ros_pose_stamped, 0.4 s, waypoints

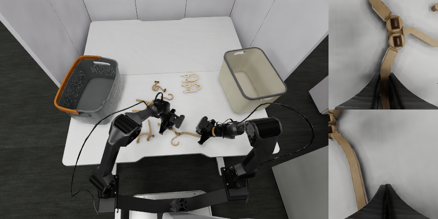R 259 -176 13, 34 47 -81, 79 -61 -3, 0. L 295 -14 14, -11 -18 -98, -85 52 0, 10. Camera -117 46 993, 48 -3 -88, -6 -100 0
right_pose: {position: {x: 0.2595, y: -0.1759, z: 0.0125}, orientation: {x: -0.857, y: -0.414, z: -0.270, w: 0.146}}
right_gripper: {position: 0.0000}
left_pose: {position: {x: 0.2951, y: -0.0141, z: 0.0138}, orientation: {x: 0.485, y: -0.868, z: 0.054, w: 0.092}}
left_gripper: {position: 0.0097}

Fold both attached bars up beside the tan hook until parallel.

right_pose: {position: {x: 0.2443, y: -0.1708, z: 0.0115}, orientation: {x: -0.859, y: -0.407, z: -0.278, w: 0.139}}
left_pose: {position: {x: 0.2968, y: -0.0141, z: 0.0191}, orientation: {x: 0.535, y: -0.837, z: 0.058, w: 0.096}}
left_gripper: {position: 0.0000}
